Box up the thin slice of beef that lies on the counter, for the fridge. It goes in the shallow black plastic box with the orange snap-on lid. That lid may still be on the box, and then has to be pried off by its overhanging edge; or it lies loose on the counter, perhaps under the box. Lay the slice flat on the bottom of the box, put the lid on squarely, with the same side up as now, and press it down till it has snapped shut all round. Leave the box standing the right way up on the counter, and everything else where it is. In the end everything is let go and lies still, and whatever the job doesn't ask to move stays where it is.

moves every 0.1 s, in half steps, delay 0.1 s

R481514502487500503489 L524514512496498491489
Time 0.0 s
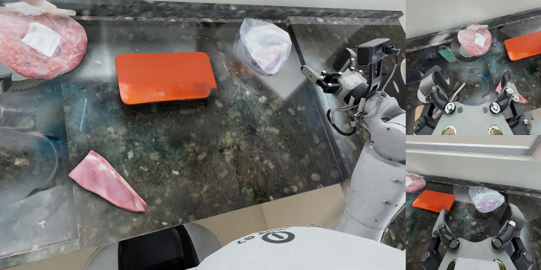C564 R610618352455528585588499547121e631643232 L444618310502561579600499498120e445622194

R463526502474500506489 L548528523489496483489
R461518501480498506493 L549526521491498486493e480482518
R462518504480498506489 L548524523491500486488e474478517
R458528503474498506490 L550532524487498485489
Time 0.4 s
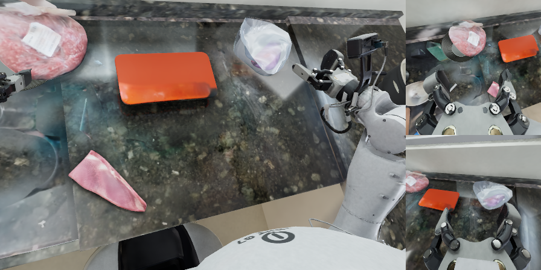C564 R604623352454538580588509546109e630643236 L451622314507565576599489501109e444621197

R462520504480498506493 L546528523489498485493
R462520504478498505488e526488529 L548524523491498484488e492492527
R456528502472500506489e535484535 L553530526490498481489e491490531
R465524502479498503493 L543526520491498488492
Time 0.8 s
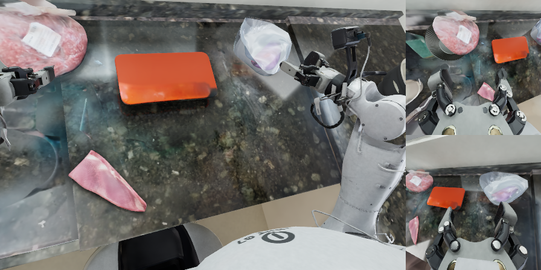C564 R597628352452549573588521543094e631642242 L461628318513569571597477505094e442620203

R463522502480498506488 L546524523491498486487
R458528503474498506489e522484540 L555530527490498481489
R462522504478498505493e535478535 L548526523491498486493e501496531
R466524505479498503489 L548526523491498486488e497492530
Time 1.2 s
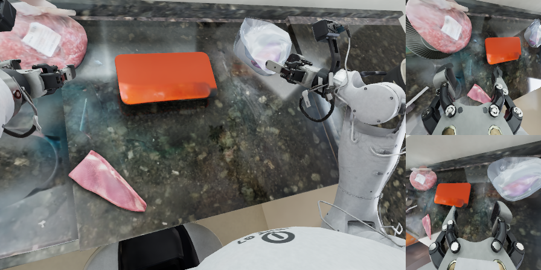C564 R589633352449559563586532540081e635640248 L471633323520572566594467508079e444621209

R460526503474500506489 L550530526489496483488
R463520502478498505493e518480537 L547526521489498485492
R462520504478498505488e526474539 L548524523489498483488
R464530504472500504489 L553528528490496481489
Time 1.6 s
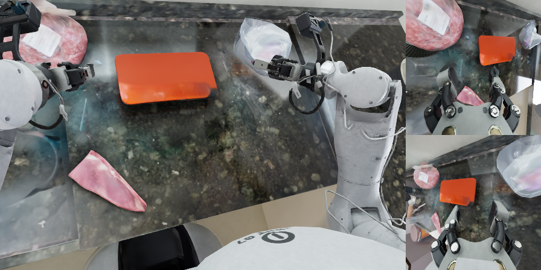C564 R581638352446566553584542534068e637637255 L479638327526574562590458513066e446622215

R469524503479498503493 L547526521491498486493e512502527
R466522505478498505488e506478538 L544528522489498483487e510500529
R460528503469500509489e506472544 L543534528486496480488
R459542509470496504489 L548548531483502484492
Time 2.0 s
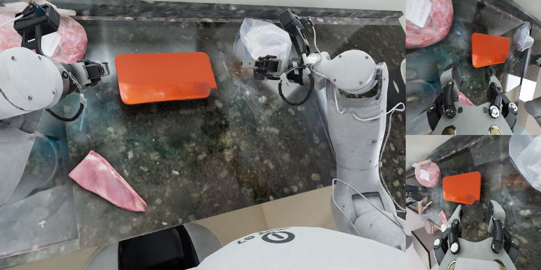C564 R574644353443572540582551526053e638633263 L488644332534575557583448519050e449623222

R456546513475492501495 L542550530486508491500
R461538510482494500500 L530540523489508495500
R472532508486494499500e504472536 L518530519488508497500
R480530508488492497500e515468534 L513524515490506498500e499484531
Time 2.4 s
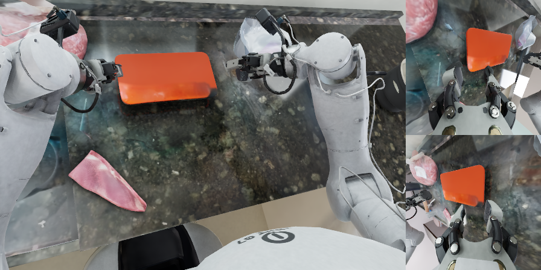C564 R566652354440576525580556520046e634630270 L495653337541578548581445521046e454623230

R491532512491494494500 L509522514492504498500e497484524
R490524510495496497500 L504520509494504501500
R488518506494496499500e504480519 L502516509496504499500
R491514504e512478519 L507510506
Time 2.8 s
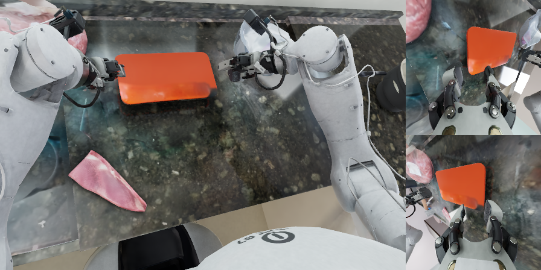C564 R563657355441579518580556520046e635626275 L497657339543580543581445521046e455621234

R498512508497498497500 L507510506496502499500
R497512505 L507508506
R493512505496496499500 L505508505496504499500e495488513
R491512502e504480517 L505510505e493486513
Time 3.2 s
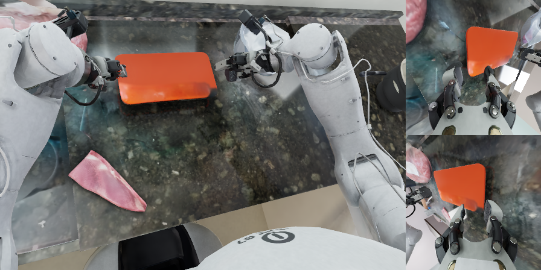C564 R562660356441579516581556520046e636623278 L498659340545580540581445521046e456620236

R495508503496498499500e513478515 L499508504
R505506503
R503502503
hold
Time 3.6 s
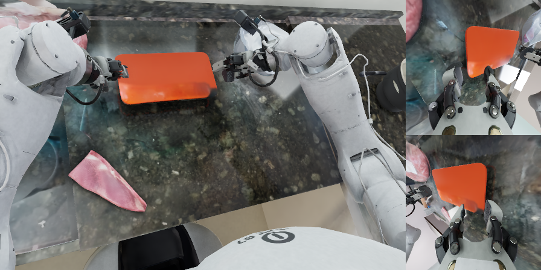C564 R561661356441580513580556520046e636621280 L498660341545580539581445520046e455619237

hold
R500520500 L506520499
R500540498 L513540499
R496552491500500498500 L521552497
R493552486 L524550495496502499500
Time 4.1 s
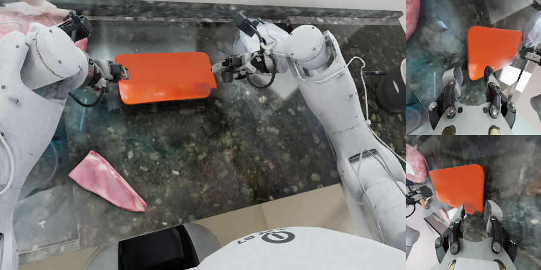C564 R561665357442580514581556520046e636621279 L499664341545580540581445520046e456620237

R481532485 L529532500
R474518488e495500503 L532516503
R470504489e494496507 L534502506
R473496492 L529496507
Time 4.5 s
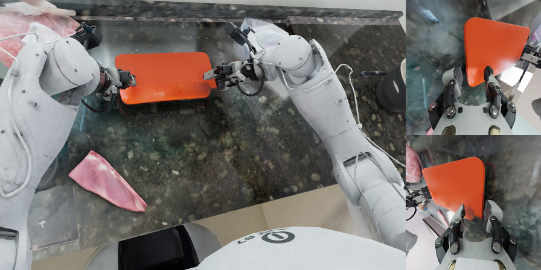C564 R558671355442580514581555520046e635623278 L505670341545581538581445521046e459622238

R486492478 L522494486
R495494458 L522496464
R505498433 L530498439
R507500422 L530496429
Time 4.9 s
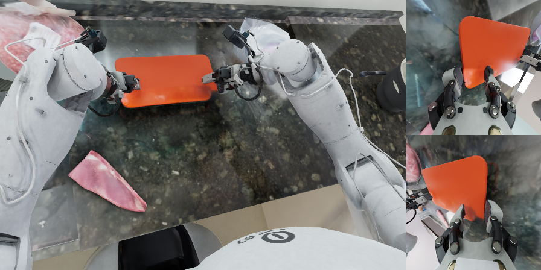C564 R558670350443581515582554519046e638624276 L507670337544581538581446522046e459623235

R502498437 L527496443
R502498435 L527496443
R506496428 L529496435
R502500435 L527496443
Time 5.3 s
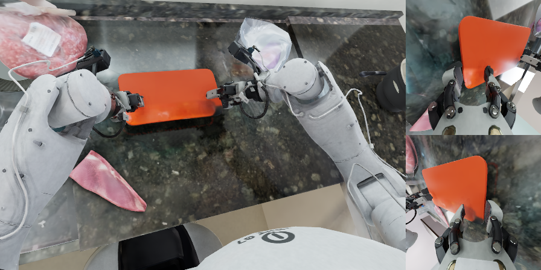C564 R561670339443581515582554519046e646625268 L510670326544581538581446522046e456626226

R500500445 L525496452
R500496447 L523494452
R514500464 L503498462
R527504488 L481502477
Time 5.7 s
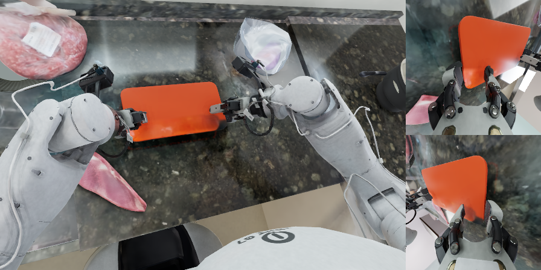C564 R563671329443581515582554520046e651625262 L512670316544581538581446521046e454627219

R523504515491492502500 L472504506493506494500
R513506532482488500500 L474504523483510492500
R502502544479486501500 L477500538482512490500
R499498543481488502500 L481500537484512490500
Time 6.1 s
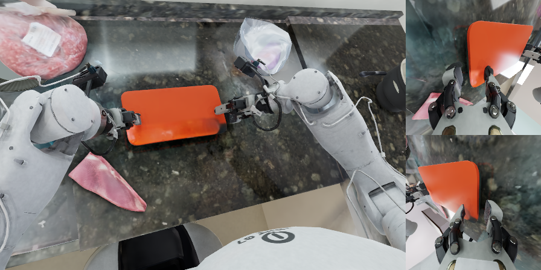C564 R566672331441581503580557521046e650624265 L509671317551581529580443520046e452626221

R498498528487492501500 L486502526489508493500
R497498522492494500500e487474540 L491500521493506496500
R498502518490492500500e489470541 L494502517491508494500
R503502521492494498500 L494500517491508494500e493472539
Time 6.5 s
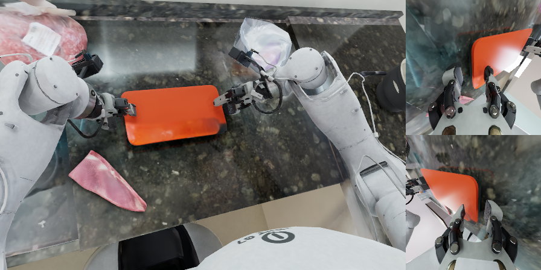C564 R566672336441580492578560520046e645621274 L506671321556581519578441519046e453622230

R502500519492494500500 L492500517493504496500e490470535
R497500512494494501500 L487502511496504501500
R498502508e500478518 L494504507
R498504502e509478512 L500506502
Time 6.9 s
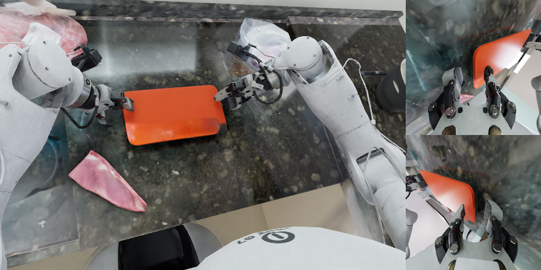C564 R566672339441579486577561520046e642618280 L504671324559580514578440519046e453618236

R504508501 L504506499
R502506500 L502506498e487486505
R500506500 L504508499e487484505
R500506500e507486506 L494510499
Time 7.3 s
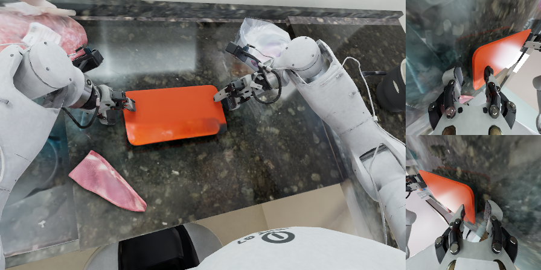C564 R566673339441580485577560520046e643615281 L505672324559579514577439519046e452617237

R500506498e507486506 L498504500
R504504501
hold
hold
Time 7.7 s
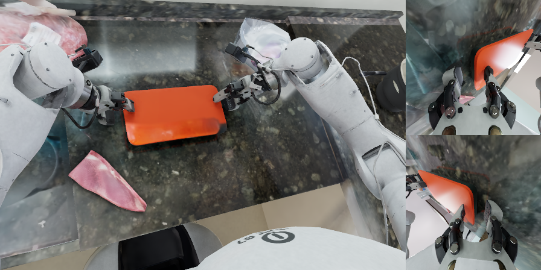C564 R566674339441580485577561520046e644614282 L505673324559580513577440519046e451616237

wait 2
R500502500 L500504500
R500504500 L500506500
R500506500 L500506500
R500508500 L500508500
R500506498e505490505 L500508500
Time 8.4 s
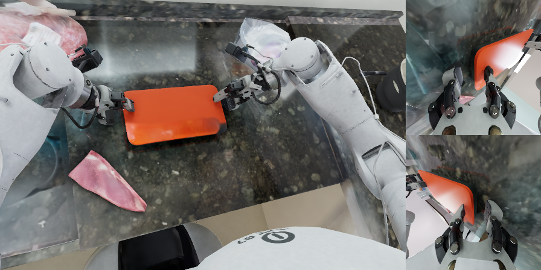C564 R566674340441579485577561520046e644614282 L505673324559580514577439519046e451616237

R500506498e505490505 L500506500e493492503
R503506497 L500506498e493492503
R501506496 L499508496
R501506494 L501506496
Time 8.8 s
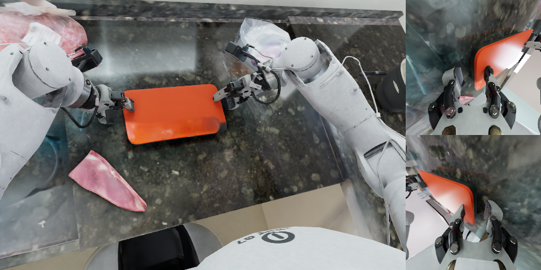C564 R566674340441579486577561520046e644613282 L505673324559579514577439519046e450615237

R501506494 L501506496
R501506496 L501506496
R501506496 L501506496
R503494497493500513500 L498496498501500486500
R504484499489498528500 L498484498504500472500
R508478502488500534500 L494478501506498466500
R505476503488502534500 L495474503508498465500
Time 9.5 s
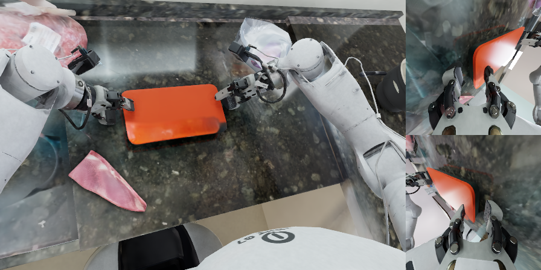C564 R566672340432571482568571518046e644613282 L505671324569571515569430517046e450616236

R496482499489500528500 L503480505507498471500
R488488497493500523500e492498506 L511486505505498477500
R480492496495500513500e499494506 L521490505503500486500e502500502
R482498496 L523496505e497494505
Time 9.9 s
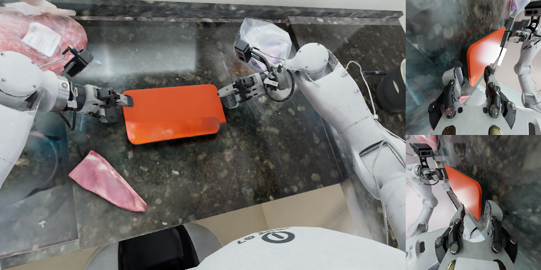C564 R565669340420555478554583514046e642614282 L506667325580557519555418514046e451618235

R482492496 L520494504
R481488494 L517488506
R483486494 L517484506
R483488494 L520484504
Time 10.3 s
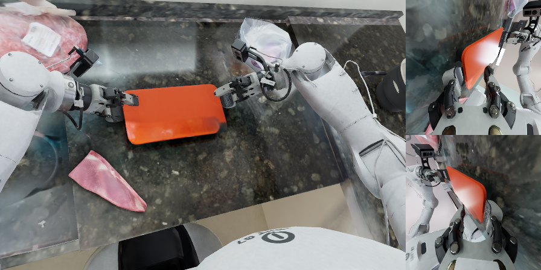C564 R562668339420555478554583513046e643614283 L508667326580556519554417515046e451617236

R479484493e507486506 L523482505
R476482490e506484508 L528478504
R477482491 L528478504
R479484491501496506500 L526480502503504495500
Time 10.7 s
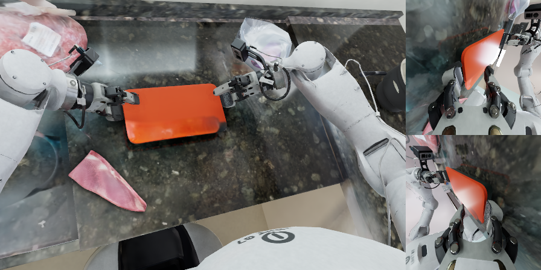C564 R562667340421557480556582512047e644612283 L509666326579558519556419517047e451617236

R479484491501496506500 L526482502503504495500
R480486489499496506500 L526482502503504495500
R480486489499496506500 L526482502503504495500
R480486489499496506500 L526482502503504495500
R479486491499496506500 L526482502503504495500
R479486491499496506500 L526482502503504495500
R474482488501498506500 L531478501505504495500
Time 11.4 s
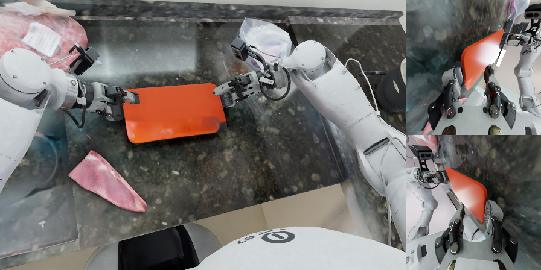C564 R562667340421557480556582513047e644611283 L509666326579558519556419517047e451617236

R470478487503498507500 L536476502507504495500
R467478482506496508500 L541474501511504496500
R463476481508494510500 L545472500513504495500
R464478478510494510500 L544472498515506495500
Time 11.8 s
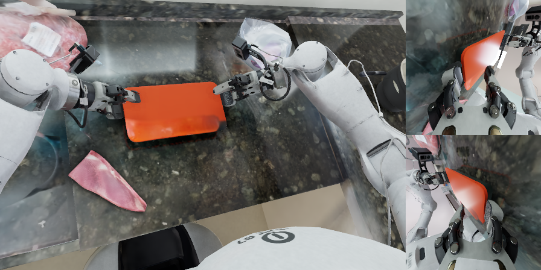C564 R561666340421559483557581514048e646611282 L509666327577559523558420515048e450617234

R466480478513494513507 L544474496517506496500
R466482476515494514500 L544474494520506494507
R467482474513494513500 L545474492520508494500
R467480472513492513500 L545474492519508496500
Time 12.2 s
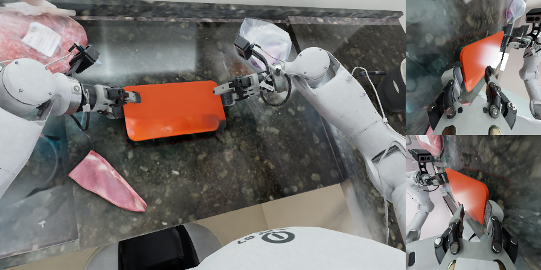C564 R561666341419558490555580522049e649611280 L509665327575559529560420508049e449618231

R465480474513492513500 L545474492519508496500
R465480474516494512500 L545474490520508494500
R465480472516494512500 L545474490520508494500
R466480470513492513500 L547476490519506496500
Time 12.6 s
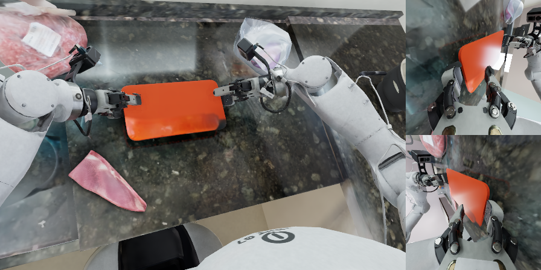C564 R561666341418558497554578531049e653611277 L509665327573558535563422499049e447619227

R465482472513492513500 L547476490521506497500
R463482471513492513500 L547474490522508495500
R464482469513492513500 L548474488520510494500
R464482467515492514500 L548474488520508494500
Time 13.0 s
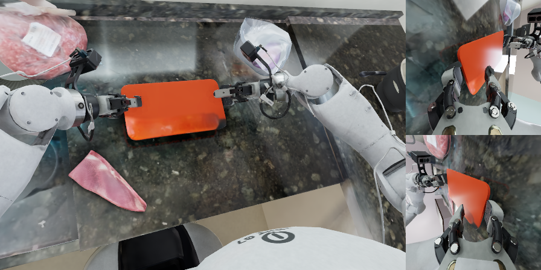C564 R561666341417556504552576539049e656611274 L509665327571556543565425491049e446620223

R462480467515492514500 L548474488520508494500
R462480467513490513500 L548476486519508496500
R462480467513490513500 L550476489519508496500
R462482467513492513500 L550476487520510494500
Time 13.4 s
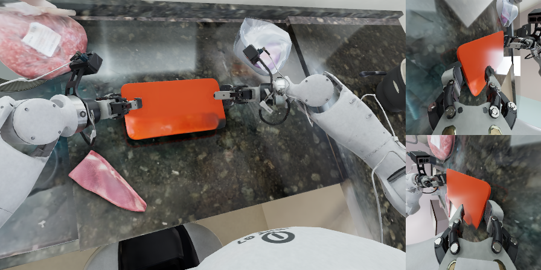C564 R561666340416553510551572547049e658611271 L509665327568554549568429484049e446620219

R463482465513492513500 L551476485520510494500
R461482464513490513500 L551476485517510496500
R461480464513490513500 L553474485517510496500
R461480464508490512500 L553474485512510492500
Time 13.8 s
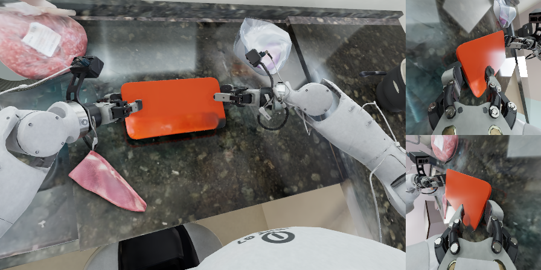C564 R561666340415549516550568555049e660611269 L509665327567551555570433476049e445621216

R463482463502490511500 L553476485506510491500
R463482465498490510500 L552476487504510491500
R460480466498488510500 L550474487504510491500
R460480466498488510500 L550474487504510491500
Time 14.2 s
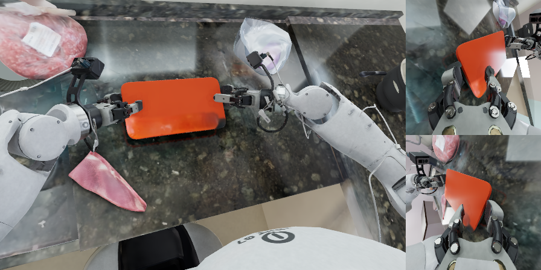C564 R561666340414549518549566556049e661611268 L509665326566550556571434475049e445621215

R462480469498490510500 L552474487504510491500
R462480469500490510500 L552474487504510491500
R462480469500490510500 L550474487504510491500
R474488471500490510500 L538482484504510491500
R485496474498490510500 L527490481504510491500
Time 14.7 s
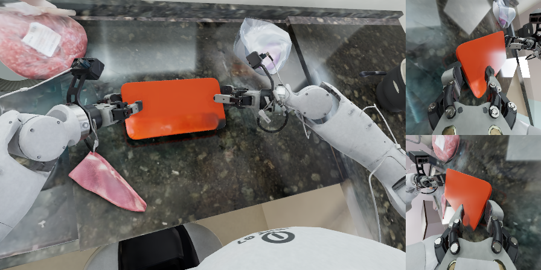C564 R561666340414548517549566557049e661611268 L509665326566550556571434475049e445621215

R495504478498492508500 L519498482504510491500
R504510484499494506500 L505504485504508493500
R510510490497496505500 L493504486501504494500
R519508496 L482504488
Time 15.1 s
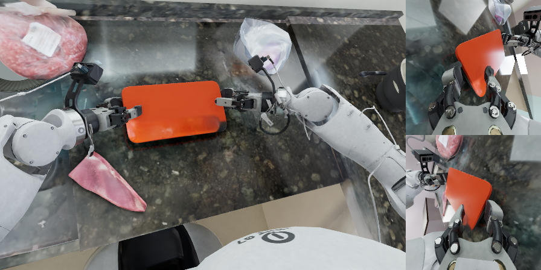C564 R562667338412545514544568558047e661611268 L510666323571546554567432470047e445621214

R516506500490500492507 L485502495487500503500
R511504498480502479500 L490500498474498508500
R500494500479502477500 L500488502471498510507
R498490500478502479500 L502490500471498510500
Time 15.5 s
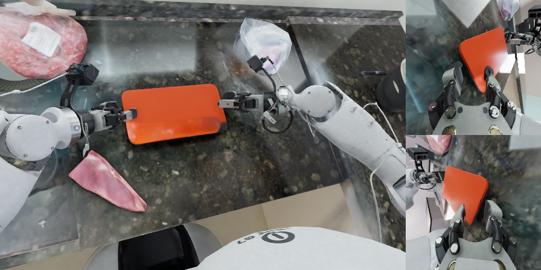C564 R565670337416554510551570550044e661610269 L507668321569555548569431480046e444620216

R498492498478502479507 L502490500472498508506
R497492497478502479500 L506490501472500508500
R495492497478502479506 L505492503472500508507
R497492497476502478500 L503492503472498508500
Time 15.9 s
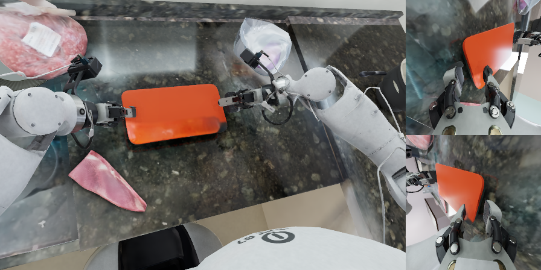C564 R566670337427568501564567537041e658609273 L506668321564569535574433497042e444617222

R498492500477502476507 L503492503469498509507
R498494502479502477500 L503492503469500509500
R488494499480502481507e462500532 L513492507474500508507
R482494496480502481500 L517494508476498507500
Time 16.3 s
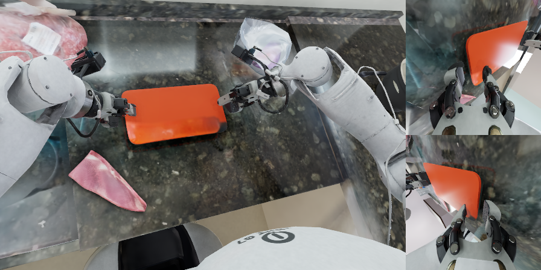C564 R567670336440579490575561525038e653608280 L507668321558579519579440513039e446614232

R475492494490500490500 L525492508487500503500
R474490496 L525492508
R485488495500500500514 L518488504
R491482496 L510480502
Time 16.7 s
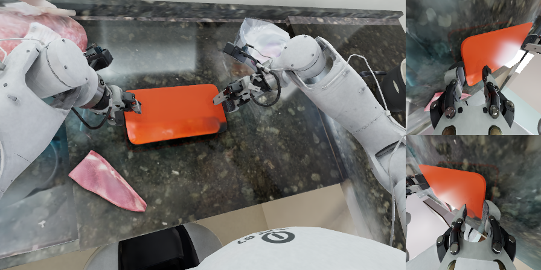C564 R564669335445582486580557520038e648608283 L510668322556582512580443519037e448613238

R493476496500498502495 L508472502
R497474497500498502487 L506472501
R496468499500498502490e508478508 L506466501
R492462498e508476508 L510460502e486478507
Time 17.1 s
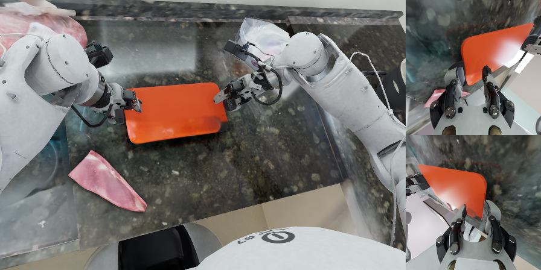C564 R564666335446583485580556520038e648607284 L509665321555583512581444519037e448612238

R494460499 L512456503e484474509
R491460496 L508460502
R491474494 L510474500
R493484496 L510486500
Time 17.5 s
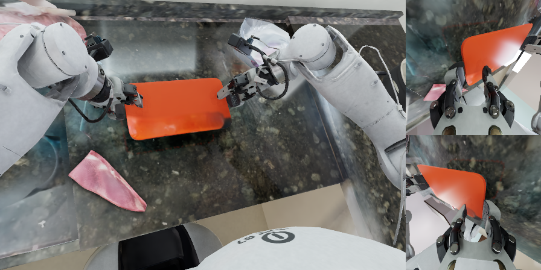C564 R564660335446583486580556520038e649603285 L509659322555583512580444519037e445608239

R493492494 L511490498
R493492494 L511490498
R493492494 L510492500
R493492494 L510492500
R493492496 L510492500
R493494496 L510492500
R493518496 L510516500
R493542496 L511542498
R494544492 L511544496
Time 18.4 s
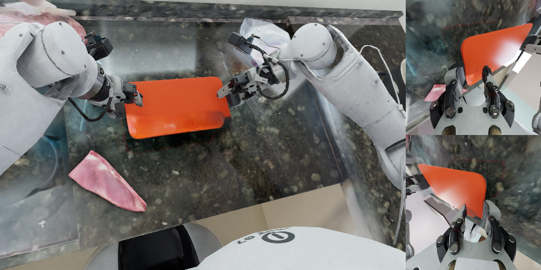C564 R564662336445583486580556521037e649603285 L509661323555582513580443518038e445609239

R494534490 L512532494
R495520495 L509516498
R497516495 L507512497
R512510501 L491508494
